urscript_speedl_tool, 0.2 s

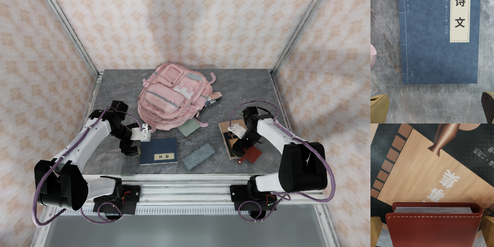R 288 821 328, 1 100 -1, 70 0 71, 90. L -214 752 318, 34 94 1, 7 -1 -100, 84. Camera 849, 0 87 49, 100 0 0

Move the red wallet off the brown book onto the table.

speedl(in_tool([0.001, 0.004, 0.000, 0.00, 0.00, 0.00]), a=5) # right
rq_move(49) # right
speedl(in_tool([0.000, 0.000, 0.000, 0.00, 0.00, 0.00]), a=5) # left
rq_move(35) # left
